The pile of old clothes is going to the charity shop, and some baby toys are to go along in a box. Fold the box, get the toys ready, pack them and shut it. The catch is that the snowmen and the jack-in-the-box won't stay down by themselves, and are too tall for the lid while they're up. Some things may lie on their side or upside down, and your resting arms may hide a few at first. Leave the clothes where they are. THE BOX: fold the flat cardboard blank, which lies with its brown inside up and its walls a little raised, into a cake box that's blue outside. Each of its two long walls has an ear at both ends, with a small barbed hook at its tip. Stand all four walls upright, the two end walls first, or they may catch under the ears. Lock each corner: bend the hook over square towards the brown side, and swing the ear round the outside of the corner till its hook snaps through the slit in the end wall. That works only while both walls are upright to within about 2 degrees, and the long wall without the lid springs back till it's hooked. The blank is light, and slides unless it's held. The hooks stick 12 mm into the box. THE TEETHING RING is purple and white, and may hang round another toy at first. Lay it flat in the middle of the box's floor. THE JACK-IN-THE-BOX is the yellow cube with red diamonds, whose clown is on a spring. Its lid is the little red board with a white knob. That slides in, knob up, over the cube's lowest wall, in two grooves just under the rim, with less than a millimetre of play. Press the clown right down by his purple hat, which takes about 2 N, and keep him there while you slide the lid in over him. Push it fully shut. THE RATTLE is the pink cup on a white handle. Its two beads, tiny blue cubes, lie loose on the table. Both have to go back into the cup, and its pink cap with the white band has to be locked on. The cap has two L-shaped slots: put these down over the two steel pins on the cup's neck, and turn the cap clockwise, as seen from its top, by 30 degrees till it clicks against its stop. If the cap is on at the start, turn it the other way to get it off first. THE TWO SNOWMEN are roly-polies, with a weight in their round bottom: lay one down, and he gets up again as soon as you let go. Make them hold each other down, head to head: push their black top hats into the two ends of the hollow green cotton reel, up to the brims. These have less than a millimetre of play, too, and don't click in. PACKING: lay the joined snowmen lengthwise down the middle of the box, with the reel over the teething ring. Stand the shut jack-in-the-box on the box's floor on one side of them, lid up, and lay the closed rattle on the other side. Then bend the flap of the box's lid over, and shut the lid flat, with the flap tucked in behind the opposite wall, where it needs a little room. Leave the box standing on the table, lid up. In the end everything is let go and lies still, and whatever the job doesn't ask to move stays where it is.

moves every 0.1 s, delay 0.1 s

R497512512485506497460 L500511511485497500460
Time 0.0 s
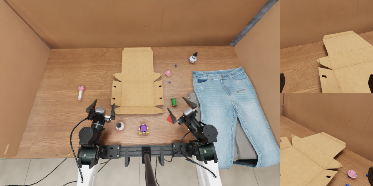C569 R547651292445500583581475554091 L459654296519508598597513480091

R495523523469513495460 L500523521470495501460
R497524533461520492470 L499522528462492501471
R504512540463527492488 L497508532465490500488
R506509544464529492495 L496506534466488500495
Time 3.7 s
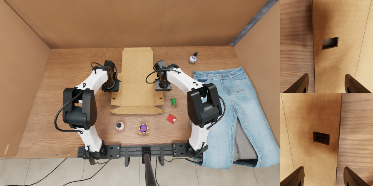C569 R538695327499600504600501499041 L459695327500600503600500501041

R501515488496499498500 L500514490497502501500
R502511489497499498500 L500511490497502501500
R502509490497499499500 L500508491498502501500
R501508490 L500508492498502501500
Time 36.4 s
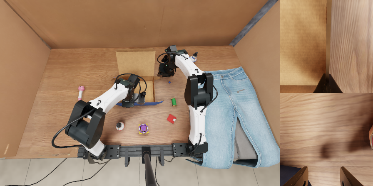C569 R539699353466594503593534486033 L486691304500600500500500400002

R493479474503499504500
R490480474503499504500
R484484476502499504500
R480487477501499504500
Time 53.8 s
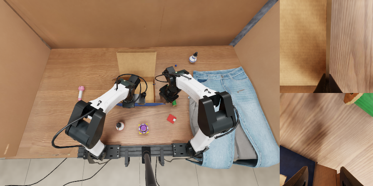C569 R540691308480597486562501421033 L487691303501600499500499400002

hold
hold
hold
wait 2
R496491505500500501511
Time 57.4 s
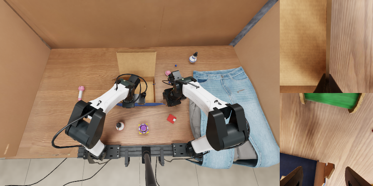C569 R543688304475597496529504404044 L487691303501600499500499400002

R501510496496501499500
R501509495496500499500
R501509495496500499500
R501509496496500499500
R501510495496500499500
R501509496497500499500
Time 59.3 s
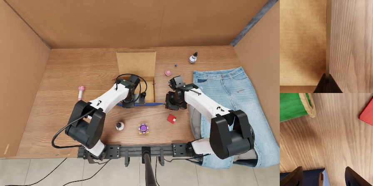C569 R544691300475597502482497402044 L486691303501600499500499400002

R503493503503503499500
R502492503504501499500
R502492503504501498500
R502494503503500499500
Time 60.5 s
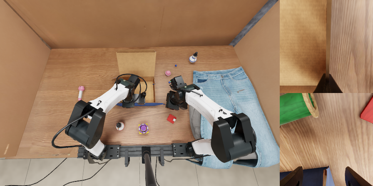C569 R545689301476597505479500402044 L486691303501600499500499400002

R500499500500500500460
R500499500500500500481
hold
hold
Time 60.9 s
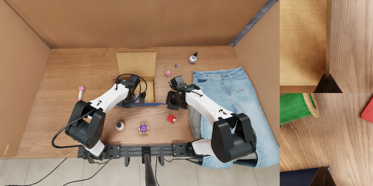C569 R545689301476597505479500402000 L486691303501600499500499400002

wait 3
R500499504501484500500
R500499506501468499500
R498500510501454500500
R498504511501448500500
R498505510500445501500
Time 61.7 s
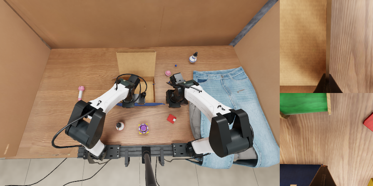C569 R545688303478598496515499401000 L486691303501600499500499400002

R496505510501443502500
R495505511501443502500
R495506510501442502500
R495506509501442502500
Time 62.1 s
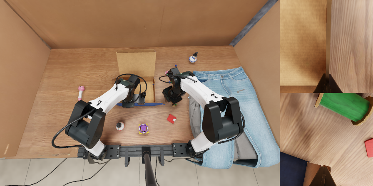C569 R544687305482597484564499423000 L486691303501600499500499400002

R494507507501442501500
R494507506501442501500
R494508506500442500500
R495508505500443500500
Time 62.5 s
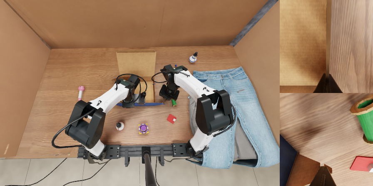C569 R541687307493597478595500469000 L486691303501600499500499400002

R496508504500443500500
R497508503499453499500
R498508504499463499500
R500508503498477499500
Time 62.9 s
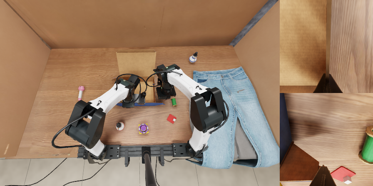C569 R540687308504598479598500518000 L486691303501600499500499400002

R501508502498486499500
R501508501497493499500
R500508501497496499500
R499508500497497499500
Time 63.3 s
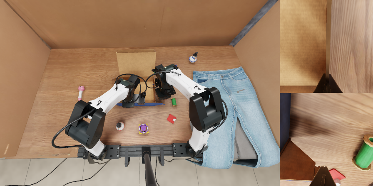C569 R540687308506598479596500528000 L486691303501600499500499400002

R499508501498498499500
R499507500
R499503500
hold
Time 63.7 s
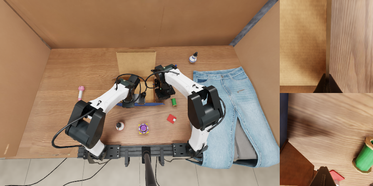C569 R540689308507597477596500529000 L486691303501600499500499400002

hold
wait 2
R501491504500500500540
R503481507500500500540
R504480505500513501526
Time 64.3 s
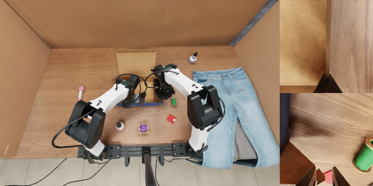C569 R540686309508597477595500530039 L486691303501600499500499400002

R504486502501526501505
R504491495500542501500
R503492491500553502500
R502492487500560502500
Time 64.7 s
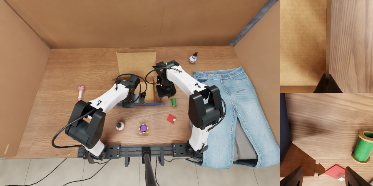C569 R541685309502597476600498502043 L486691303501600499500499400002

R501491485499563503500
R501492485499565503500
R501493485498565503500
R501493484498566503500
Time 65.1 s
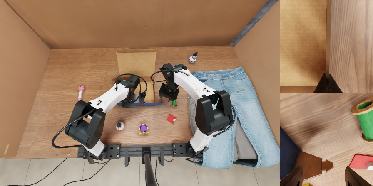C569 R542685307488598482584500446043 L486691303501600499500499400002

R501493484497566503500
R502494485497566504500
R502497486496566504500
R503502488495549503500
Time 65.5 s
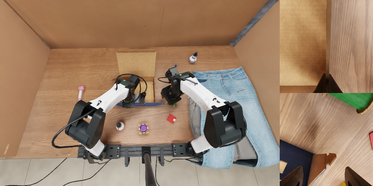C569 R541684304478597495537504407043 L486691303501600499500499400002

R503507490495531503500
R503513494496517502500
R503515495497510502500
R503516495497507502500
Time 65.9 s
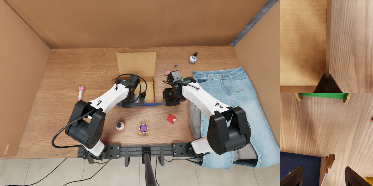C569 R541686304476597500516504401043 L486691303501600499500499400002

R504518493496505501500
R504515491496504501500
R504510491496504501500
R504507491496504501500
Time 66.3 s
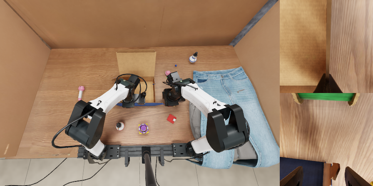C569 R541689305476597500514503401043 L486691303501600499500499400002

R504506491496504501500
R504506491497504501500
R504506492497504501500
R503504494498503501500
R501500497
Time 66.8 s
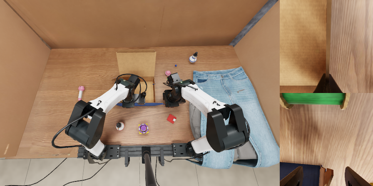C569 R542691303476597498512501401043 L486691303501600499500499400002

hold
hold
R500498501
R500498501
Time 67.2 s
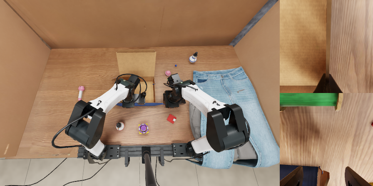C569 R542691302475597497511500401043 L486691303501600499500499400002

R500498501
R500498501
R500498501
R500498501
hold
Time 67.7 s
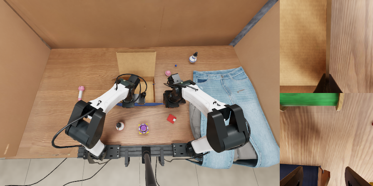C569 R542691302475597498511501401043 L486691303501600499500499400002

hold
hold
R500500500500500500460
R500500500500500500460
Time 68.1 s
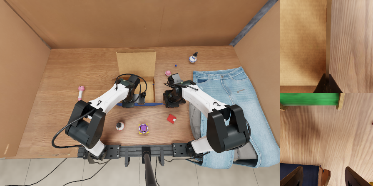C569 R542691302475597498511501401020 L486691303501600499500499400002

R500500500500500500481
hold
hold
hold
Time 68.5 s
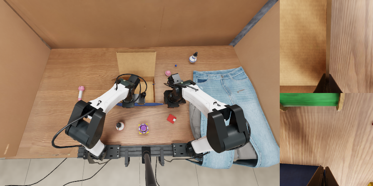C569 R542691302475597498510501401003 L486691303500600499500499400002

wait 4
R499500502500483500498
R498500504500467499498
R497500509501454499498
R496501513502448500498
R495501513503445501499
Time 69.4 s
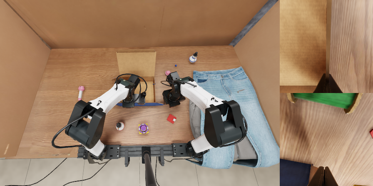C569 R542691303478597488543499410002 L487691303501600499500499400002

R494501512503443501499
R494501511503442500499
R493502510503441500499
R493502510504441500499
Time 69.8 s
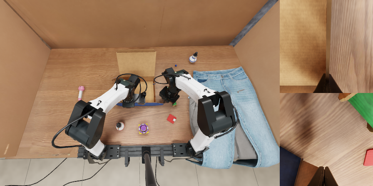C569 R541690304486597478583499444002 L487691303501600499500499400002

R492502511504441501499
R492501510503441501499
R493501510503441500499
R495501509502451500499
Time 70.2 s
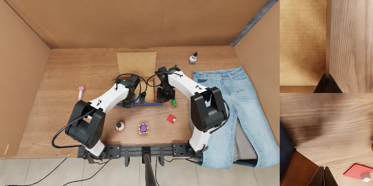C569 R538691305499597475600500497002 L487691303501600499500499400002

R496501509502461500499
R498501509501475500499
R498501509501484500499
R498501508501490500499
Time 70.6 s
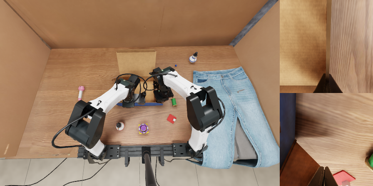C569 R537691305505597477597501525002 L487691303501600499500499400002

R498501507501493500499
R498501507500495500499
R499501507500496500499
R498501506
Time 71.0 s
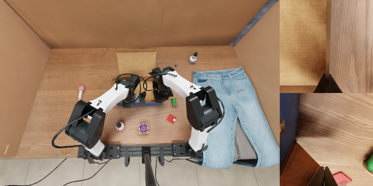C569 R537691306506597477595501530002 L486691303501600499500499400002

R499501503
R499501502
hold
hold
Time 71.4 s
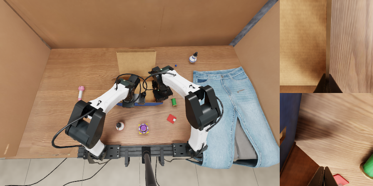C569 R537691307507597478595500532002 L486691303501600499500499400002

hold
hold
R500500499500501500533
R500500499500501500533
R500501499500501500519
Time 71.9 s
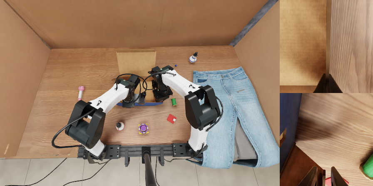C569 R537691308507597478595500532033 L486691303500600499500499400002

hold
R500501498
R500501498
R500486499
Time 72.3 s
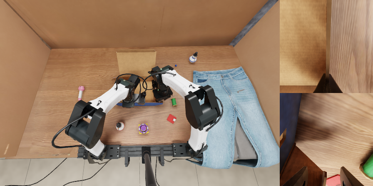C569 R537691308507597478595500531034 L486691303500600499500499400002

R500471501
R499465500501501502500
R498467500504502506500
R501479483505508519500
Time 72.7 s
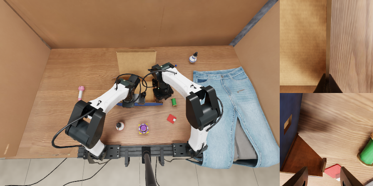C569 R537685306507597475595501531034 L486691303500600499500499400002

R504487469506514531500
R507499459505515533500
R502508460504513532500
R495520474504507522500
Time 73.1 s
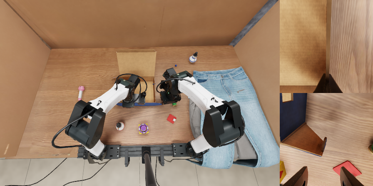C569 R540685298474596488595527515034 L486691303500600499500499400002

R494528485505504514500
R494525493504502508500
R499519492502502504500
R500509505
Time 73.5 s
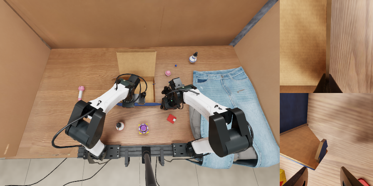C569 R539693296463593495592537514034 L486691303500600499500499400002

R501503516
R501501526
R499498533
R494497532
